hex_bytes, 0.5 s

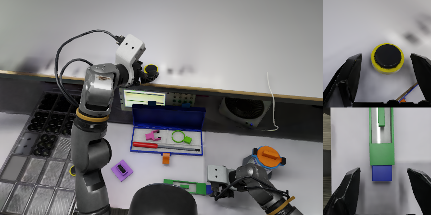R 175 761 219, -48 87 6, 13 0 99, 55. L -33 439 437, 56 48 67, 77 0 -64, 56. Camera 820, 1 82 58, 100 -1 0

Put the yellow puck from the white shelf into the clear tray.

8008008008008008005127BE7FE87A8068017FB518
